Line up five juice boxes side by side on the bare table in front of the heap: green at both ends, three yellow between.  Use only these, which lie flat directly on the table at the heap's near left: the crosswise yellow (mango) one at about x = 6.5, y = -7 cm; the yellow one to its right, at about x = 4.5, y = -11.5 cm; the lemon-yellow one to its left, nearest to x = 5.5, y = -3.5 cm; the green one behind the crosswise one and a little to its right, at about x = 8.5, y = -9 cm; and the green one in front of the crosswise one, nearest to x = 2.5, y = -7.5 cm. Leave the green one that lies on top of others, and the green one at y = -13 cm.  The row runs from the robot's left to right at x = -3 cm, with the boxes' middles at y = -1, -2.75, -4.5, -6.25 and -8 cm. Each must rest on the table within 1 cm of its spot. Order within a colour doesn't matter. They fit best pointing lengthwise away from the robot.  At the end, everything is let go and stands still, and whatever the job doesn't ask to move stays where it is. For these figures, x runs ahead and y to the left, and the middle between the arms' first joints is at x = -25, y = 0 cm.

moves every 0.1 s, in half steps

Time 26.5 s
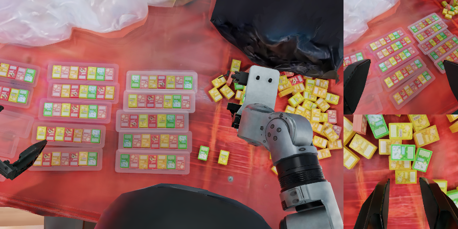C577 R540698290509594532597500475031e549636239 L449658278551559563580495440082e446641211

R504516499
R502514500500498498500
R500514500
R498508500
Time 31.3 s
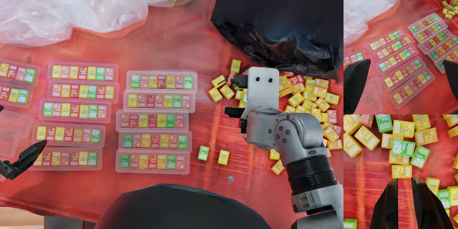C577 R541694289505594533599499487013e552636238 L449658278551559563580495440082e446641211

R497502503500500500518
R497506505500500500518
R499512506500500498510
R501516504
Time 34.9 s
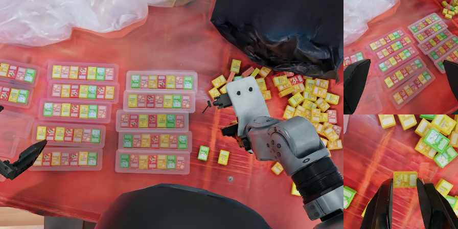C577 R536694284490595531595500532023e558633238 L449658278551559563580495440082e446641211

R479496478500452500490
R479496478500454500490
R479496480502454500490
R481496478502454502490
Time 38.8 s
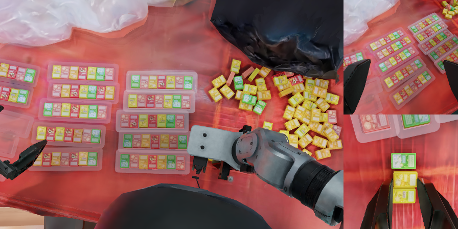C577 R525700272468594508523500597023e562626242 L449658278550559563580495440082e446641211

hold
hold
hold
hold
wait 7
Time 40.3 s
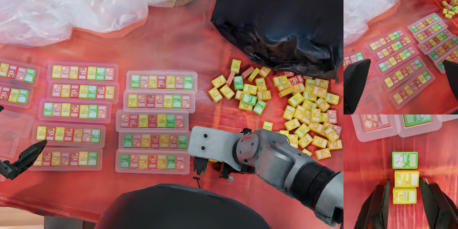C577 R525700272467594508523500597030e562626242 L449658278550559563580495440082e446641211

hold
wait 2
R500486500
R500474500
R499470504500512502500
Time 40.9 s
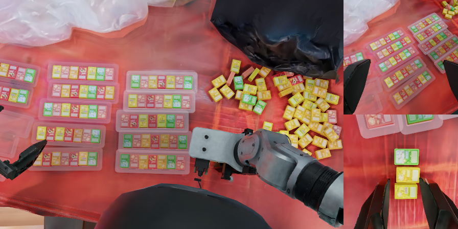C577 R526699271469595507523500597030e563626242 L449658278550559563580495440082e446641211

R501472512503526503500
R506474519505540503500
R511478520503546503500
R514480524503548503500
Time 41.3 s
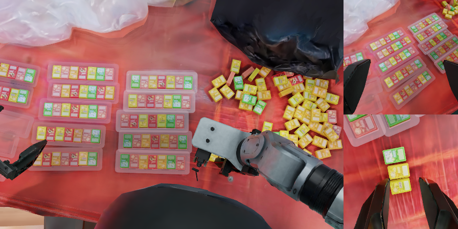C577 R527695273471594516544499590030e565626240 L449658278550559563580495440082e446641211

R518482527505548503500
R519482529505548503500
R519482529505548503500
R519484529505550503500
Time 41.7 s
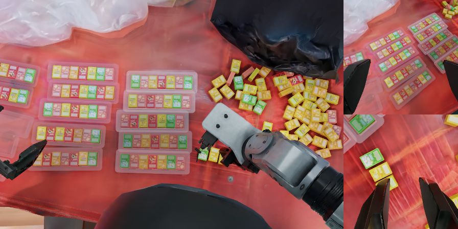C577 R531694277476594526568497574030e565628237 L449658278550559563580495440082e446641211

R518486527505550503500
R519486529505548503500
R521486530505548503500
R521488528505548503500
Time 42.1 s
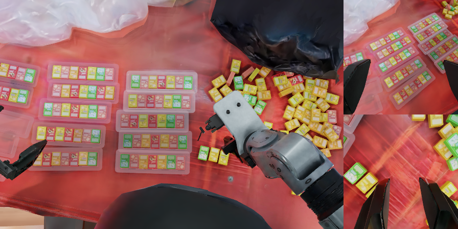C577 R534693281485593534586496551030e563631235 L449658278550559563580495440082e446641211

R522490526505550503500
R523490528505550503500
R525490527505550503500
R525490527505548503500
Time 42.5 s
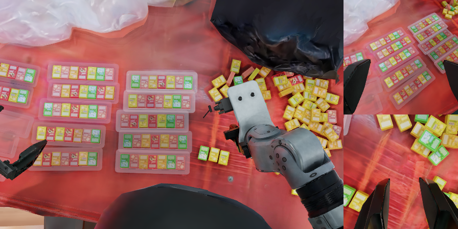C577 R538692285495592539597495524030e559635234 L449658278550559563580495440082e446641211

R524492525505548503500
R522492526505548503500
R524494525505550503500
R524494525505550503500
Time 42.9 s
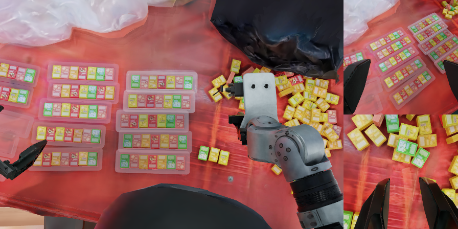C577 R541692289506591541600495495030e555637234 L449658278550559563580495440082e446641211

R524496523505548503500
R523498521505546503500
R521500520505540503500
R516498517505532503500
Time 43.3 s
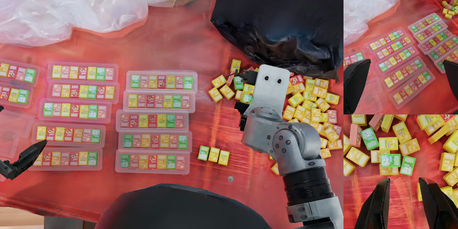C577 R544692291516591539595497470030e551638235 L449658278550559563580495440082e446641211

R514498517504528501500
R511496520506528501500
R510498518506526499500
R508498517506522499500
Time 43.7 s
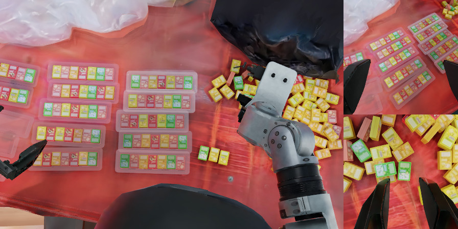C577 R546694293521590537589498454030e548639236 L449658278550559563580495440082e446641211

R507498515506518499500
R505496511504510499500
R502494510
R500490510
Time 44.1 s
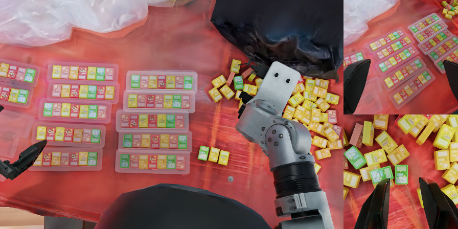C577 R547694293524590536586498448030e547639236 L449658278550559563580495440082e446641211

R498490511
R496490511
R496490511
R496490511
R496490511
R496490509
R496490509
R496490511
R496492509
R496492509
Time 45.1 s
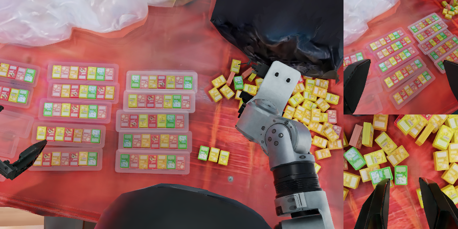C577 R547694293524590536586498448030e547638237 L449658278550559563580495440082e446641211

R501494514504498501470
R504496518504498501470
R509500523504498499484
R514502524
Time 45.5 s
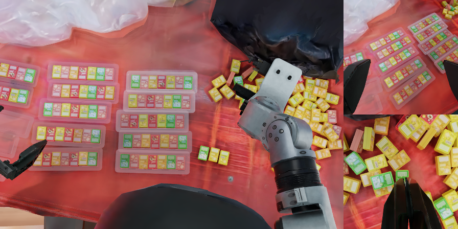C577 R548695295523590536586499448000e547637238 L449658278550559563580495440082e446641211

R512502518
R509504514
R508504517
R508502517
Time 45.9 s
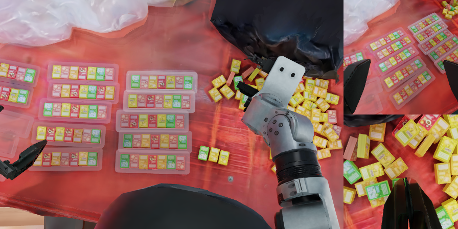C577 R550697296524590536585498448000e547635241 L449658278550559563580495440082e446641211

R505504515
R503506514
R501502512
R500500510
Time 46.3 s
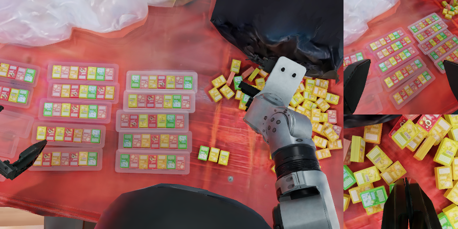C577 R551699297524590536585498448000e546634243 L449658278550559563580495440082e446641211

R499498513
R496498511
R496496509
R497494507
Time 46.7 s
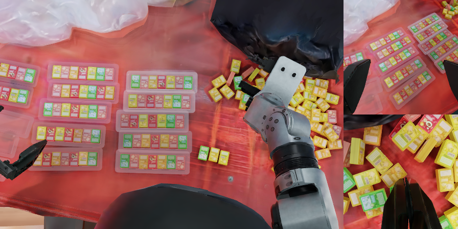C577 R551700297524590536585498448000e546634243 L449658278550559563580495440082e446641211

R495494507
R496494509
R497494507
R497494507
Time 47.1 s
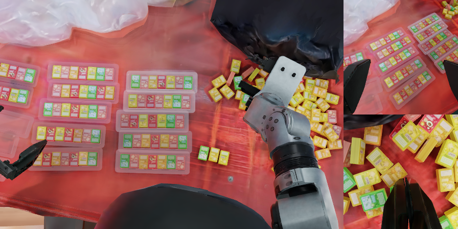C577 R551700297524590536585499448000e546633243 L449658278550559563580495440082e446641211

R496492509
R498494509
R497494507
R498494509
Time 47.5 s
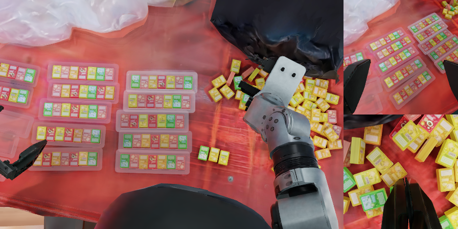C577 R551700297524590536585499448000e546634243 L449658278550559563580495440082e446641211

R498492509
R497494507
R496492509
R495492503
R491494498
R486494493
R488494490
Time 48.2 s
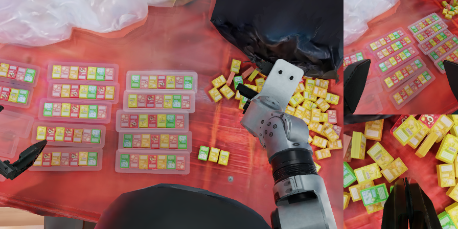C577 R550700296524590537585498448000e546635241 L449658278550559563580495440082e446641211

R487494487
R484496485
R485496487
R485496487
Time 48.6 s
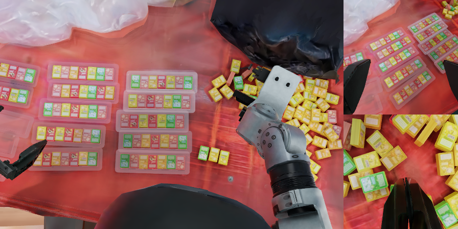C577 R548699294525589538585498448000e547638237 L449658278550559563580495440082e446641211

R488498490
R488498492
R491486498
R494474499
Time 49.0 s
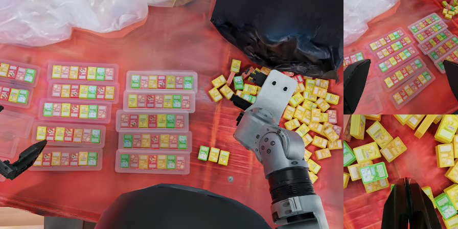C577 R547699291525590537586497449000e547640235 L449658278550559563580495440082e446641211

R489472498
R487472497
R484480493
R483484496
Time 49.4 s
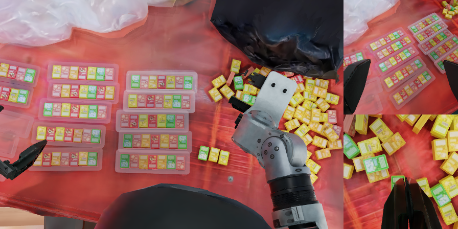C577 R546696290525590537586497448000e547641233 L449658278550559563580495440082e446641211

R483486496
R485488499
R485492499
R485494497
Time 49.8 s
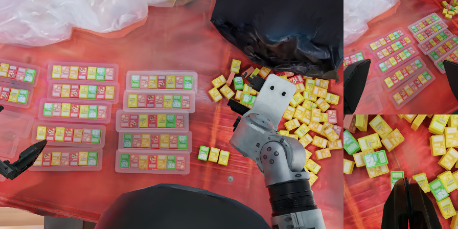C577 R545695288526589537585497448000e547642231 L449658278550559563580495440082e446641211

R487496499
R489494505
R491494506
R493494506
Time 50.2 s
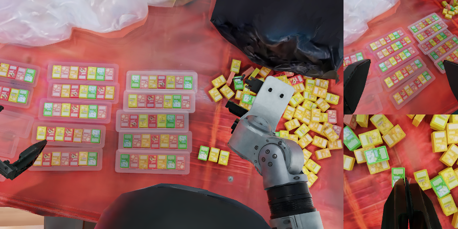C577 R545695287525589537586497448000e547642230 L449658278550559563580495440082e446641211

R493494506
R493494506
R493494506
R493494506
R493494506
R493494506
R497496503
R498498502
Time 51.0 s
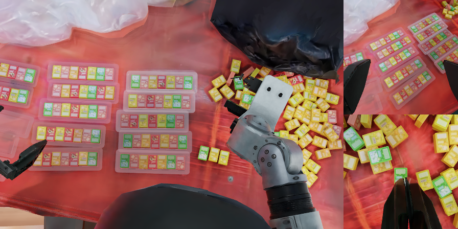C577 R544695288525589538586498449000e547642230 L449658278550559563580495440082e446641211

hold
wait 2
R500502500500500500522
R498506502500500500522
R498510502500500500515
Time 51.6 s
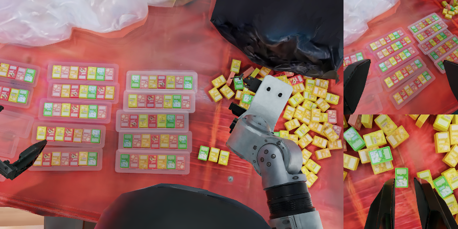C577 R544695288525589538586498449020e546642230 L449658278550559563580495440082e446641211

R499514504
R501514504
R503516503
R502512502
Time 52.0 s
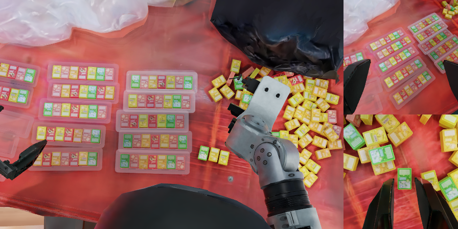C577 R543698288524589538586499449021e546642231 L449658278550559563580495440082e446641211

R502512502
R500512502
R500510502
R502508502
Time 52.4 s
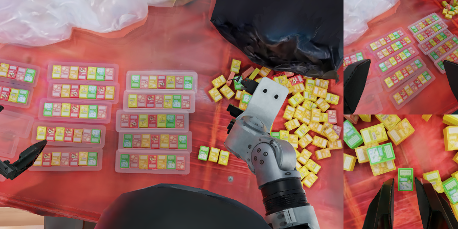C577 R543700289524590538586499448021e545642232 L449658278550559563580495440082e446641211

R502504502
hold
hold
hold
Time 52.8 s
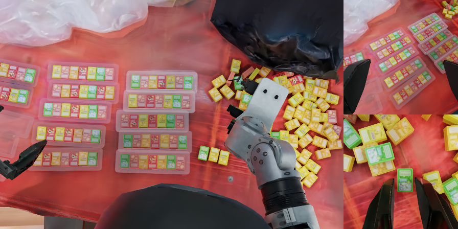C577 R543700289524589538586499448021e545642232 L449658278550559563580495440082e446641211

R502500502500500498487
R502500502500500500487
R500500500500500500493
R500500500500500500494
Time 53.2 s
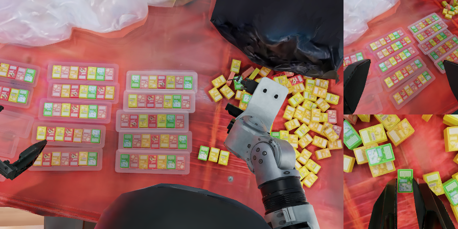C577 R543700289524589538586498449014e545642232 L449658278550559563580495440082e446641211

R500500500500500500494
R500500500500500500494
R502490498
R499478494
R491468467500488502490
R485468444500478502490
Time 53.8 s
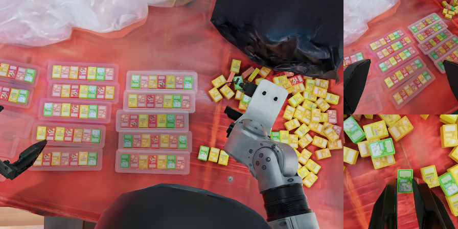C577 R543697285523589538588498452014e546643228 L449658278550559563580495440082e446641211

R485472450500478500504
R478480458502476502500
R484494456500480502490
R486500454500480502490
